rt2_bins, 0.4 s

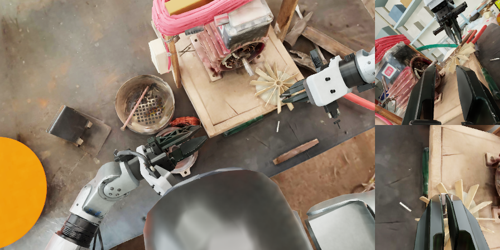R 208 -207 107, 7 72 -69, 98 10 20, 4. L 187 -23 132, 15 -98 12, -68 -19 -71, 21. Camera 114 22 670, 18 -6 -98, -31 -95 0

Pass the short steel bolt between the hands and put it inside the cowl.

0 123 146 131 142 123 138 255 126 130 128 125 133 128 193
